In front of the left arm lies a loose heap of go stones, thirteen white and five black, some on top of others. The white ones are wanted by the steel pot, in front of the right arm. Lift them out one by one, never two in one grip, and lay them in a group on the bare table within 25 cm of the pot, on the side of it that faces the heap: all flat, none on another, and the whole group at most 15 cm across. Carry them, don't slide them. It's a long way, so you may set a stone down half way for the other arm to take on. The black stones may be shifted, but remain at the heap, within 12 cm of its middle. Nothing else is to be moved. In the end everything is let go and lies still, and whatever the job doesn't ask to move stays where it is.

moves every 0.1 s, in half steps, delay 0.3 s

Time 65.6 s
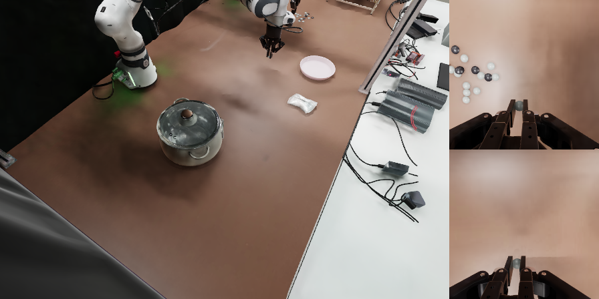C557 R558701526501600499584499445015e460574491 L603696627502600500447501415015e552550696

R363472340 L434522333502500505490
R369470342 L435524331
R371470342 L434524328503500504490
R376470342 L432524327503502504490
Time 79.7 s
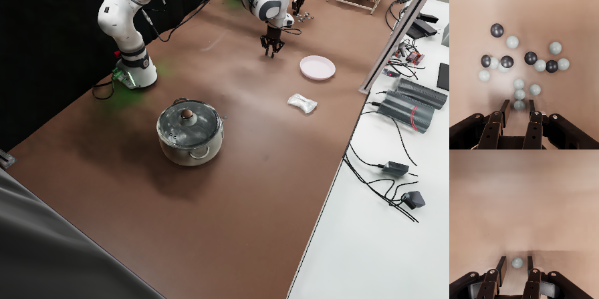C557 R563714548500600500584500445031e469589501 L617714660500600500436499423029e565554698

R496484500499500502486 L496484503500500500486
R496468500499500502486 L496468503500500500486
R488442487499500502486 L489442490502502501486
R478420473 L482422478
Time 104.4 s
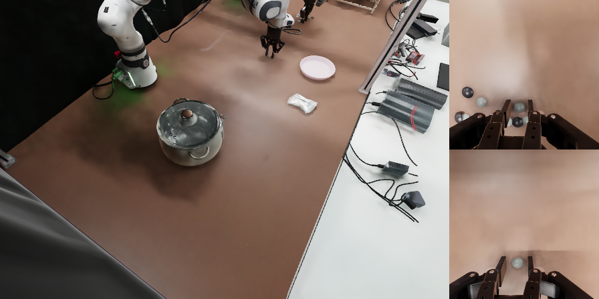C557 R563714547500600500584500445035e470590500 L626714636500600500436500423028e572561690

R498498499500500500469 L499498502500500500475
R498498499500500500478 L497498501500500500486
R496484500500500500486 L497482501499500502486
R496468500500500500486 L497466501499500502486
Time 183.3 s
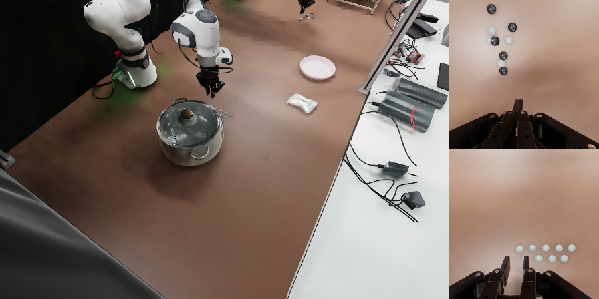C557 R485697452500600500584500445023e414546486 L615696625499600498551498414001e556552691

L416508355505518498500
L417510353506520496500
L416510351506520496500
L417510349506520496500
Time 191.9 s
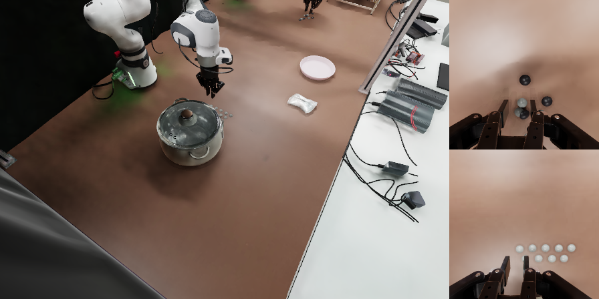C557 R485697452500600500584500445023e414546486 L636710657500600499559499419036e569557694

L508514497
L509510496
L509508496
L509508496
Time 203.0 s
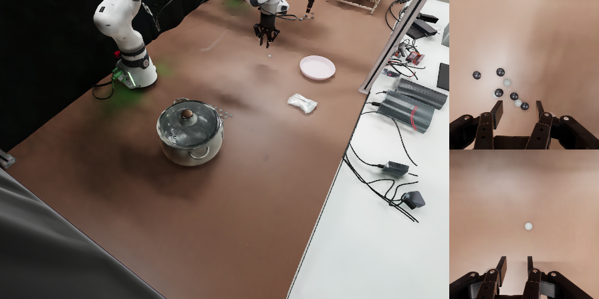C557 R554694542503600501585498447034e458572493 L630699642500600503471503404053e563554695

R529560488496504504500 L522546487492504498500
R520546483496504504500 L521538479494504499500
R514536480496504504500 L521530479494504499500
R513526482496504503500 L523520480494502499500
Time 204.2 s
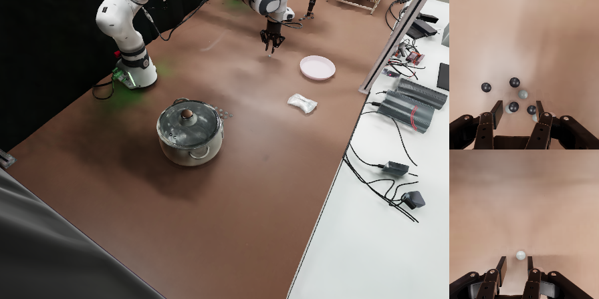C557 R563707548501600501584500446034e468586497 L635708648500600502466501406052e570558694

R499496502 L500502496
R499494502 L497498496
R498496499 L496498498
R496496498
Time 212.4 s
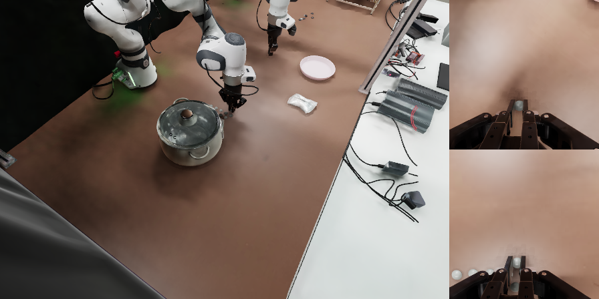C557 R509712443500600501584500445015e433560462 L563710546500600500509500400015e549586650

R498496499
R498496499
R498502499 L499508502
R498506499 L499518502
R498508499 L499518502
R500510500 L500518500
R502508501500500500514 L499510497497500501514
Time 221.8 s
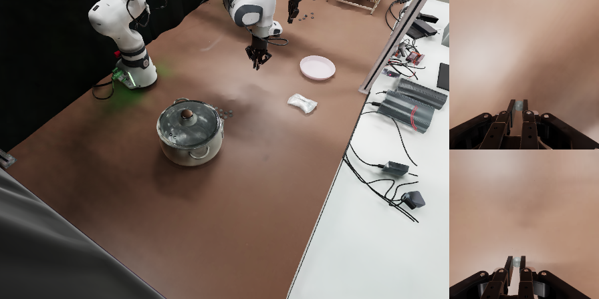C557 R538697497500600499582499443014e444561479 L592694596499600497507497400015e553556682

R378484365 L426510349507540495490
R380504373 L432522354505538494490
R388524379 L438534360505538494490
R402540402 L451550379505532494490
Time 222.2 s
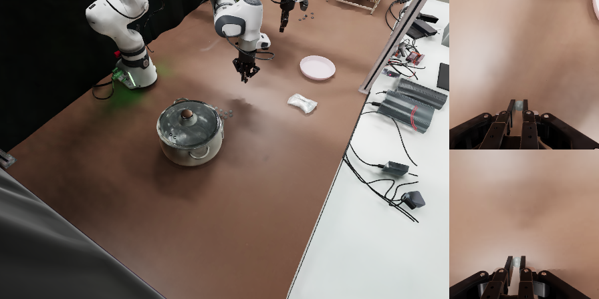C557 R522697474499600499583500444014e433554476 L577694574498600497487497401015e552563671

R416548422 L464562397505528494490
R444548447503494499490 L482564424505520494490
R468550466503494499490 L495564444505514494490
R491546482503494499490 L506554465505508494490
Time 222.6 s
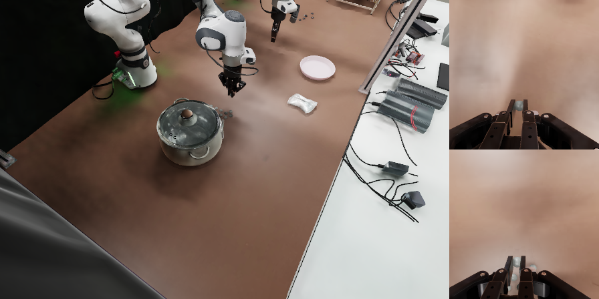C557 R505702452499600499582500443014e427552473 L564699553497600498468497405015e551574659

R506544492503494499490 L513544479504504493490
R513536497503494499490 L514530489504504493490
R519526498 L514520494504504493490
R518516500 L514510494502502492490
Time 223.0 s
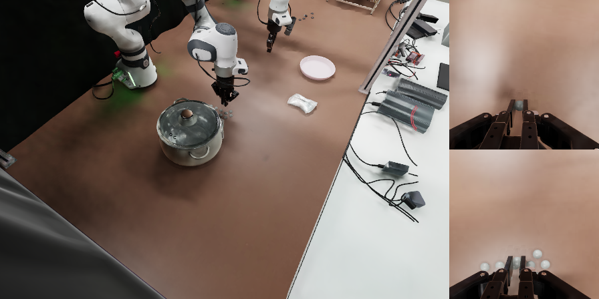C557 R500707448499600499583500444014e428554469 L561707547497600499463497407015e551582653

R515510501 L514504494502502492490
R511506501 L513502496502502492490
R508504502 L513502496502502492490
R508504502 L513504497502502492490
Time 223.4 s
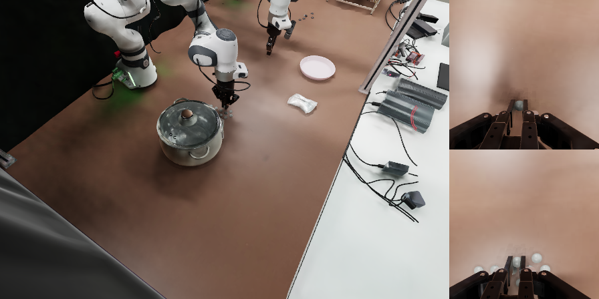C557 R501711447500600500584500445014e430556466 L561710547496600499463498407015e552585651

R508504502 L513504497502502492490
R506504501 L510504498503502495490
R504504502 L507502499
L504502500
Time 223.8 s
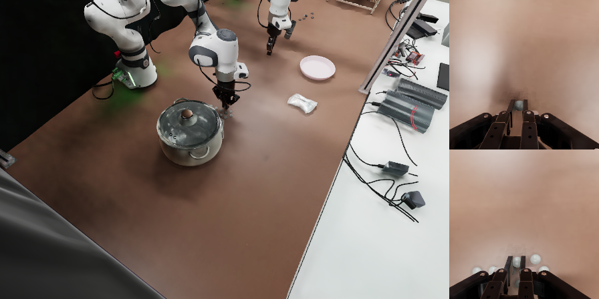C557 R502711447500600500584500445014e430556466 L562710547497600499462498407015e552585651

hold
hold
hold
hold
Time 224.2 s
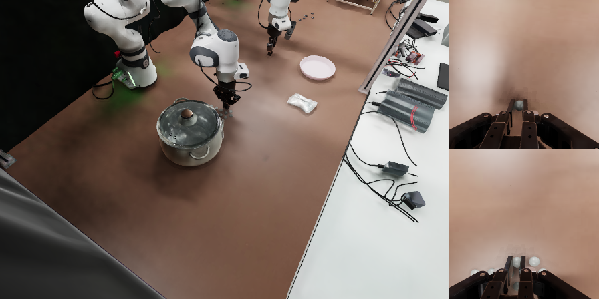C557 R503711447500600500584500446014e431557465 L563710546499600500461499408015e552586650

hold
hold
R500504500 L499508502
R500510500 L499518502
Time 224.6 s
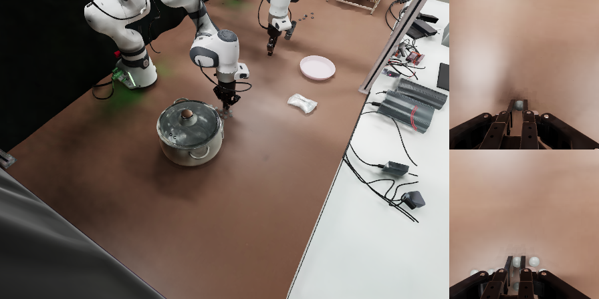C557 R503712447500600500584500446014e431557465 L563710546499600500462500408015e552586650

R500512500 L499518502
R500512500 L498516499
R500508500500500500514 L500510496498500499517
R502504501500500500509 L501504494496500498517
R502486501500500500509 L499484493496500498517
R502468501 L499468493496500498508
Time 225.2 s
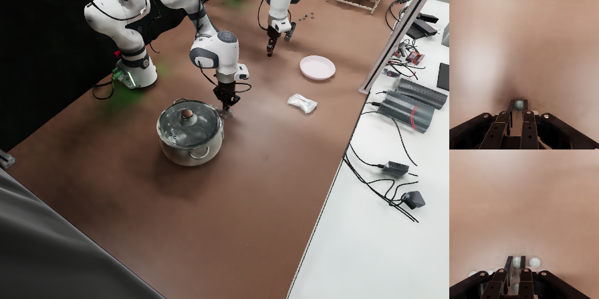C557 R502713447500600500584500446014e432557465 L563713547499600501462501408015e552587650

R507442513 L507444508496502500500
R509420527 L516422526498506499500
R521408560 L538410571500516500500
R533404586 L559408615502524501500
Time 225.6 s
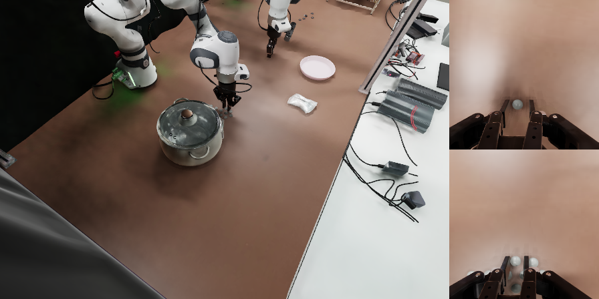C557 R504711447501600499584499445023e431557466 L563711546500600500462500408032e552586651

R548420618502498505511 L580428661503534504500
R560436640502500505511 L590448691503540504500
R568460655502500505508 L589468706500544504500
R573478657504502506500 L583482709497544505500
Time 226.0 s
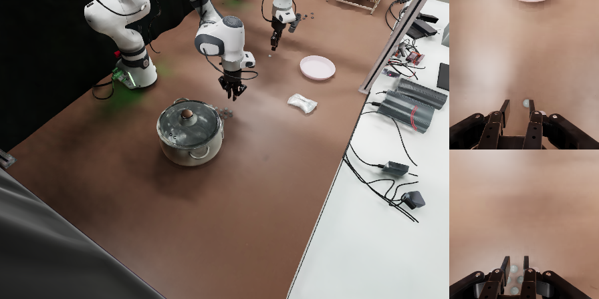C557 R510701455502600499584498445025e429553472 L570701551502600500456500410032e553579656

R577490655503502508500 L575488708496546504500
R582500649503502508500 L570488703496546504500
R586506646503502508500 L568486700496546504500
R588508645503502508500 L568484695496544504500
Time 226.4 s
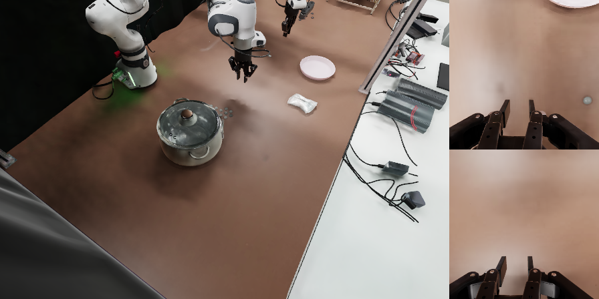C557 R522695479503600499584497446034e431553479 L589698576501600502440502420032e558566670

R591508644501502507500 L568484691494544504500
R593508645501502507500 L570484687494544504500
R594508643501500507500 L567486688494546504500
R596508642499500506500 L565486687495546502500
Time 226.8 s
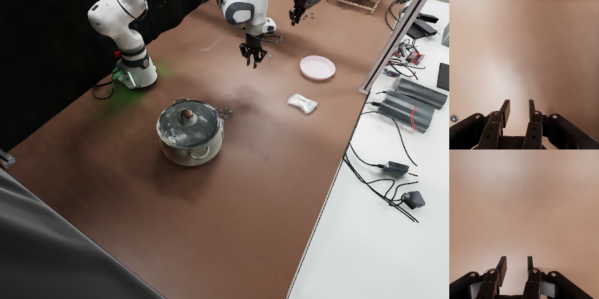C557 R535694503503600500584497446034e441558482 L605698604501600503424502435032e561558683

R593516632499502506500 L561498678495542502500
R590526624498502508500 L554506668494540499500
R579538602498502508500 L538520642494534499500
R568548583498502508500 L526532618495530502500
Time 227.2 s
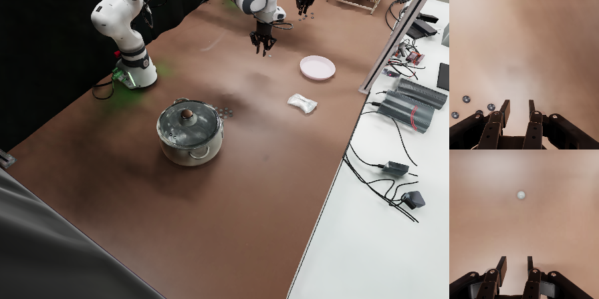C557 R549694527503600501584498446034e452566488 L620697631500600502412501453032e561553695

R552552553499502506500 L512538582495522502500
R539552533499502506500 L505542552495518502500
R524544510497502505500 L503544521496512500500
R514536498497502505500 L500544504496508500500
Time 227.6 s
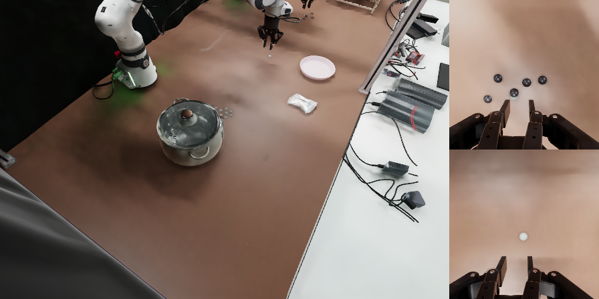C557 R559699545502600501584499446034e462577495 L629700653500600502405501468032e563552701

R506524492 L501536498496506500500
R504514493 L504528497497506501500
R501504494 L503518499
R501498494 L502510501
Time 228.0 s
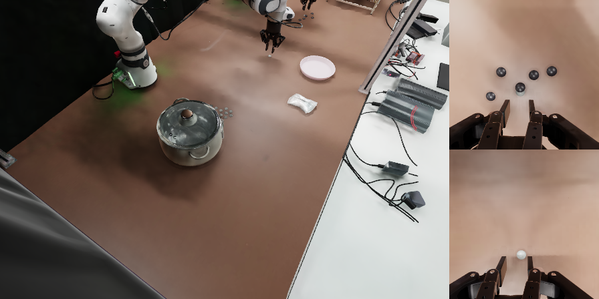C557 R563707548501600501584499446034e467585498 L631706656500600501404500471032e566554701

R499496493 L500506504
R499496493 L497504505
R497496492 L496504507
R496496494 L496504507
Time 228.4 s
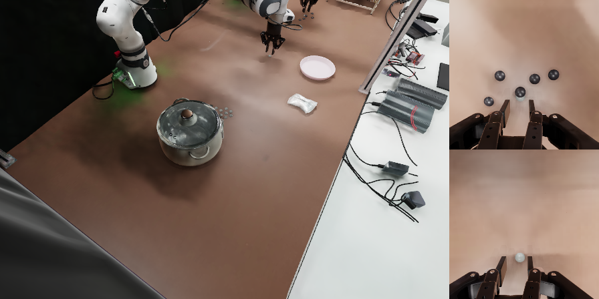C557 R563708548501600501584499446034e468587498 L632708655499600501404499472032e569555700

R496496494 L495504506
R497498496 L495502506
L496500504
L496498503
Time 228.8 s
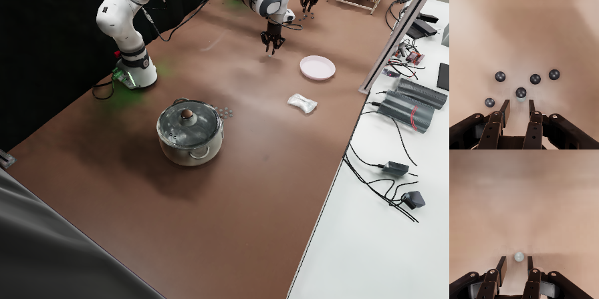C557 R563708548501600500584500445034e468587498 L632708656499600500404499474032e569555700

hold
L498496499
L498496499
L498496499
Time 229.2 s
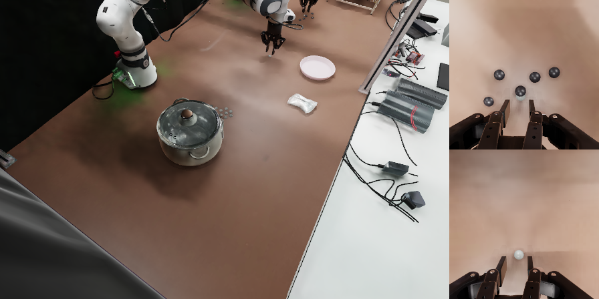C557 R563708547500600500584500445034e468587498 L632709656499600500403499474032e569555700

L498496499
L498496499
L498496499
L498496499
L498496499
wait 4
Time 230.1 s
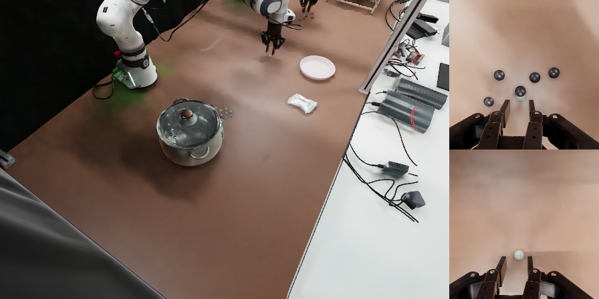C557 R563708547500600500584500445034e468587498 L632709656499600500403499474032e569555700

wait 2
R500508500 L501508498
R502514501 L501516498
R504520502 L501520498
R506522501 L502524496
R506522501 L504528496
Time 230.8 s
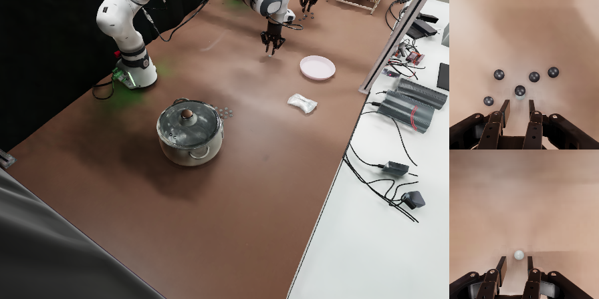C557 R563708547500600500584500445034e469587498 L631709656500600500403500474032e569555700

R506522501 L505532494
R508522502 L507536495
R508516502 L507532495
R510510503 L509526496
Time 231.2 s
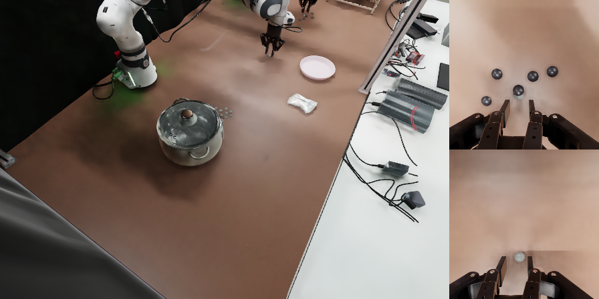C557 R563711547498600500583501445034e469589498 L631710657499600500403499474032e569555700

R510506503 L511520496
R510504503 L511516496
R510502503 L513514497
R510504503 L513514497
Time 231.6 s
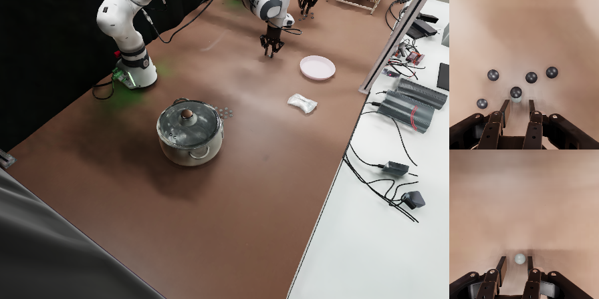C557 R562713547498600500583502445034e470590498 L630712656499600500403498474032e571556699

R510504503 L511512496
R506504501 L507508495
R504502500 L503504495
L500500496
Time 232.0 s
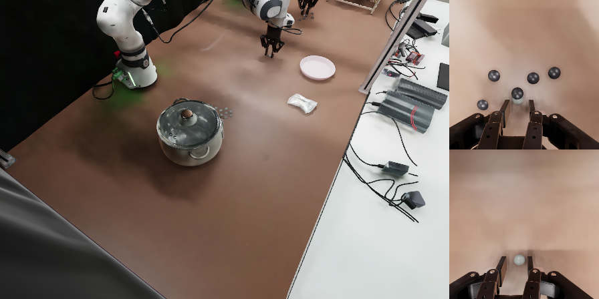C557 R563713547498600500583501445034e470590498 L631713657499600500403499474032e572557699

R500500500 L500500500
L500500500
hold
hold
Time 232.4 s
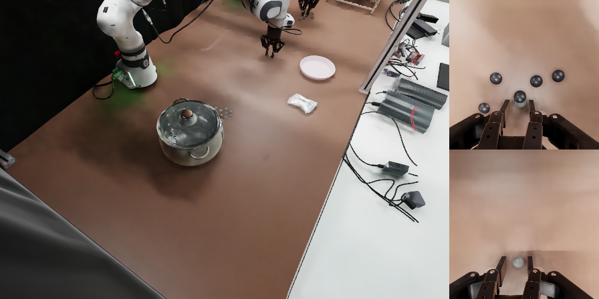C557 R563713548499600500583501445034e470590499 L632714656499600500403499474032e573558698

hold
hold
hold
hold
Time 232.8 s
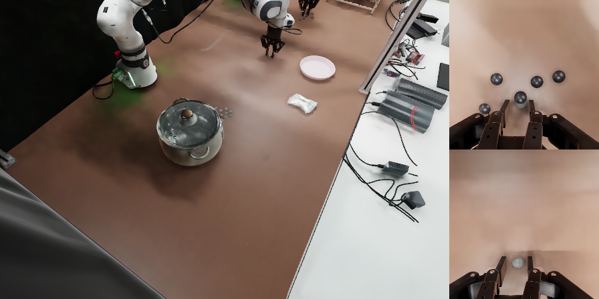C557 R564713548500600500584500445034e470590499 L632714656499600500403499474032e573558698

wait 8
L495500502
R500500500 L495498502
R500500500502502501466 L495498502500500500469
R501500498502502501466 L495498502500500500469
R500500500502502501470 L492496503500500500472
R500500500502502501479 L491494504500500500482
R500500500502502501486 L491494504500500500486
R500500500502502501486 L491494504500500500486
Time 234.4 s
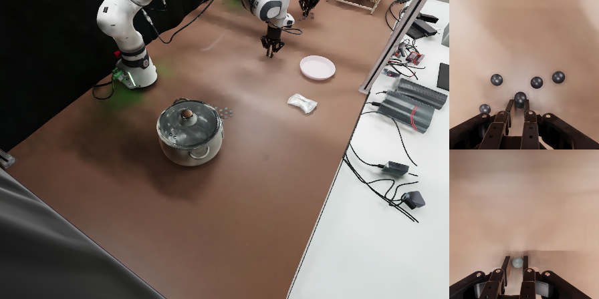C557 R564713548500600500584500445015e470590499 L632714655500600500403500474014e573558698

R500500500502502501486 L491494504500500500486
L491494504
L493494505
L493494505
L494494504
R498500504 L495494502
R498498504 L497494501
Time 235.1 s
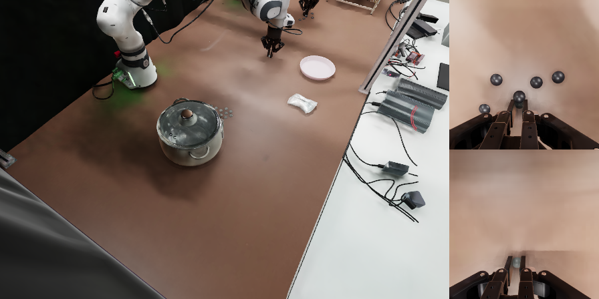C557 R564713547500600500583500445015e470590498 L632714656500600500403500474014e573558698

R498498504 L501494498
L504494497
L504496497
hold
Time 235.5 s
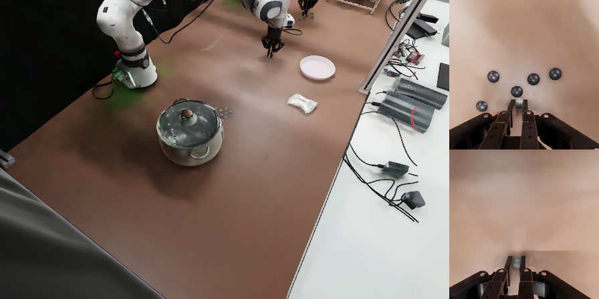C557 R564713547500600500583501445015e470590498 L631714656499600500403499474014e572558699

hold
hold
hold
R500484500 L501486498
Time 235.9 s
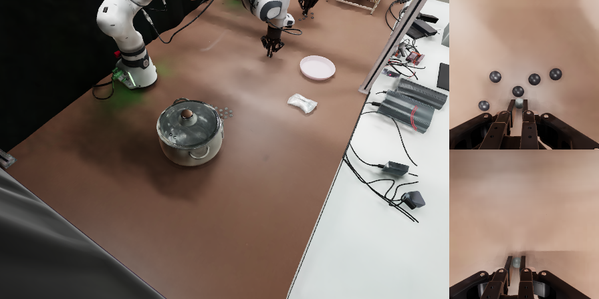C557 R564713548499600501583501445015e470590498 L631713656500600500403500474014e572557699

R500468500 L501470498
R491442487 L491444487
R483420471 L480424477
R456410436 L454416444
R428408403494496504490 L433414415
R395424369494496504490 L408436380
R378440347494496504490 L391456356
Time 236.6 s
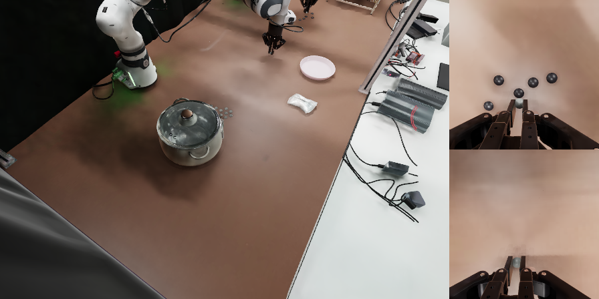C557 R565708548501600503582501443015e468587496 L631707653501600499403501475014e568555700

R367460337495496502490 L387478342502498505490
R362476337496494500490 L389492337502498505490
R362484342496494498490 L399500335502498505490
R365486345496494498490 L406508334504498504490
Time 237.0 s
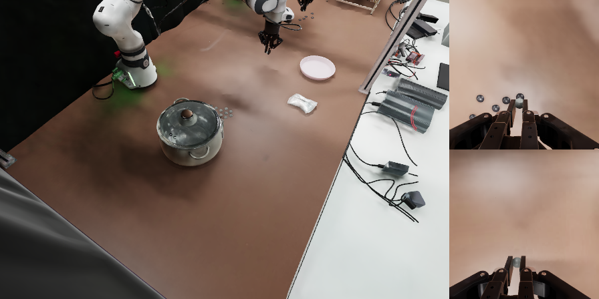C557 R555698531499600502582502443015e459574488 L618697635502600499403501475014e559551698

R370484350495496497490 L412514333504498504490
R373480351495496497490 L413518329504498504490
R377478353496496496490 L413520325504498504490
R379478354496494496490 L414522323505498503490
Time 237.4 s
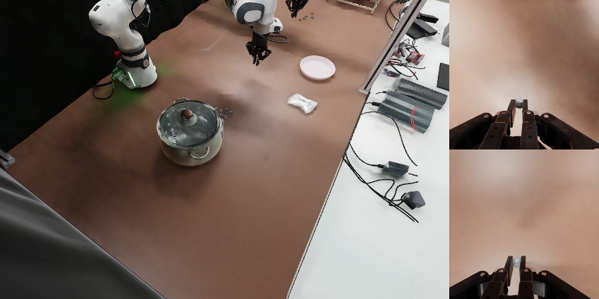C557 R536698504498600502582503443015e445561480 L598694607501600497403501474014e556553690

R379478354496494496490 L415522321505498503490
R378480356496494496490 L414522318505498503490
R384498366496494496490 L420534326505500503490
R388518375496494496490 L427546334506500501490
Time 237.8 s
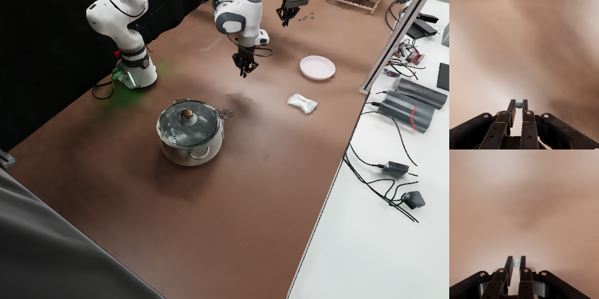C557 R521698484498600502582503443015e434554478 L584694586501600497403500474014e556558680

R404534396496494496490 L442562357506498501490
R420542413496494496490 L457576376506498501490
R448542438496494496490 L480580407506498501490
R473542455496494498490 L496580431
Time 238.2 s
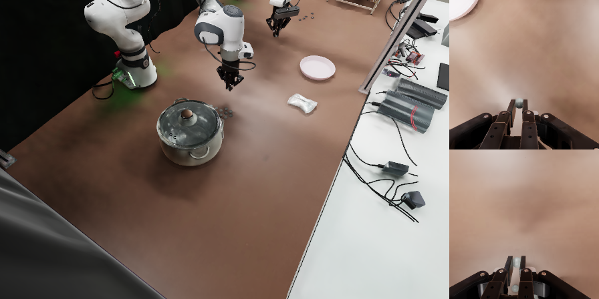C557 R504700463498600502582503443015e425550477 L568694562500600497403499475014e556568666

R498540472496492498490 L511572456
R515538483497494496490 L518562473
R524530488 L520546483
R527524491 L518536487
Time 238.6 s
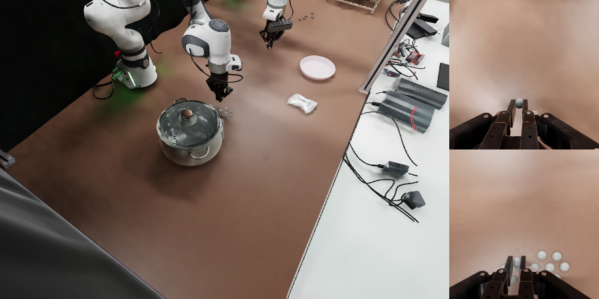C557 R494706454499600501582502443015e424551473 L560703550498600498403498474014e555579656

R526514493 L517524488
R523506494 L514520489
R520502492 L513518491
R518498491 L513518491
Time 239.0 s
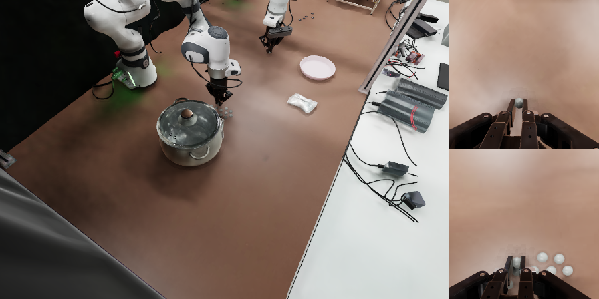C557 R494711452499600502583502444015e427553469 L561708548497600499403497474014e556584653

R518498491 L514518494
R515498492 L514518494
R513500496 L512516495
R508500497 L507512495
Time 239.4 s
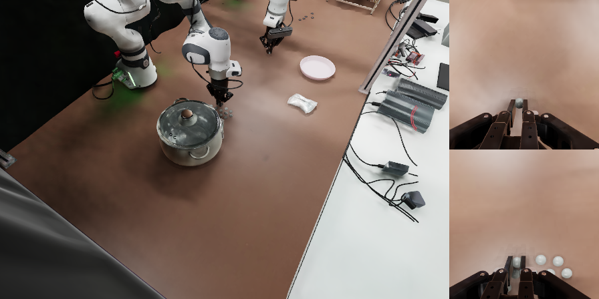C557 R495712452499600502583502444015e428554468 L561708548498600499403497474014e556584653

R505502498 L504506497
hold
hold
L499496502
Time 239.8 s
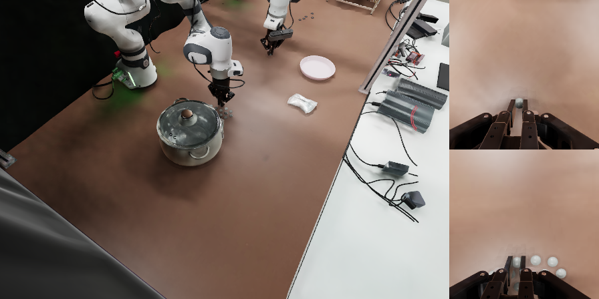C557 R497711452500600500583500445015e429554469 L563711547499600500403499474014e556586652

L499496502
L498498504
L498498504
L498498504
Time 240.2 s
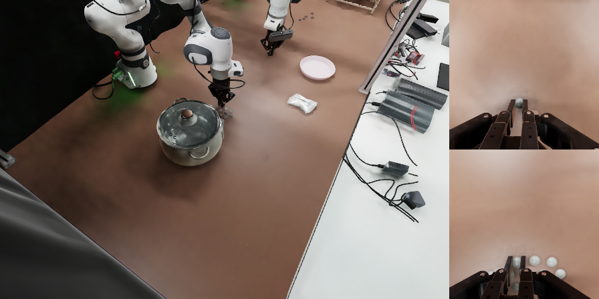C557 R497712451500600500583500445015e429555468 L563711546499600500403499474014e556587651

L500498504
L500498504
L500498504
R499504502 L500506504
R499508502 L500512504
R497510501 L500514504
R497512501 L499516502
R498508499502500501514 L500514500498500499517
R500506500502500501509 L500510500498500499517
R500486500500500500509 L499492497498500499517
R501470498 L499476497498500499508
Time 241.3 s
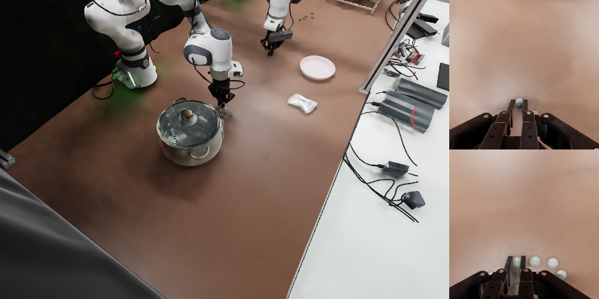C557 R497713452500600500583500445015e429555468 L563712547499600501403499474014e556587651

R508444511 L506450510
R512420524 L514426525
R527408554 L533414568
R540406581499496506500 L551412608
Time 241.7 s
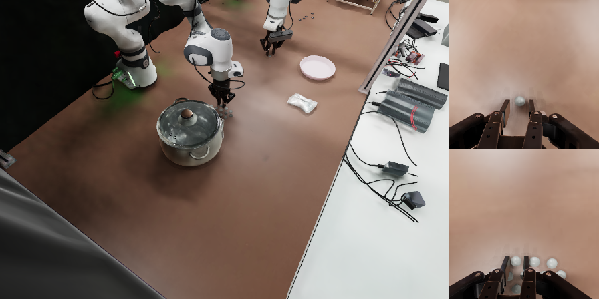C557 R498712452501600500583499444023e429555469 L563711547500600500403500474031e556586652

R557420609499496506511 L571422654
R572438632501498507511 L578430684499502506500
R581462646502500505508 L579430699496502507500
R586478650504502506500 L575424703495504506500
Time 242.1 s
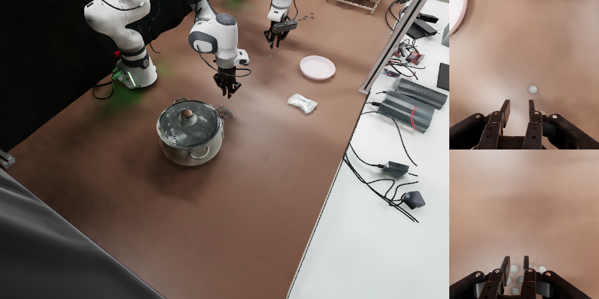C557 R505701459502600500583498445025e426551475 L569701553502600501404503473031e556578658

R589492648504502506500 L571418701495504506500
R594502643503502508500 L569412698494504504500
R597508641503502508500 L568410695493504501500
R602512641503502508500 L570412691493504501500
